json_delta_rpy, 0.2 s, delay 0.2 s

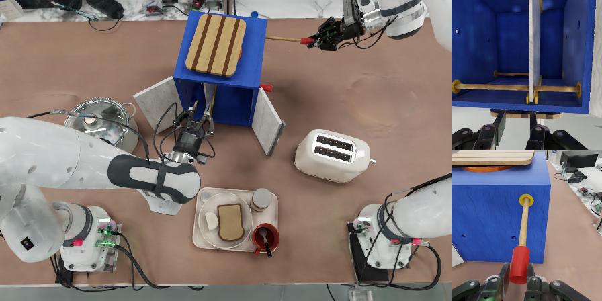R 617 -290 258, 8 80 -60, 99 -10 0, 22. L 346 102 276, 96 -29 0, 29 96 0, 30. Camera -89 23 1036, 35 0 -94, -1 -100 0

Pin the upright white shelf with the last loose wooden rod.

{"right": {"position": {"x": -0.4, "y": 0.2, "z": -0.3}, "grip": 0.00}, "left": {"grip": 0.35}}
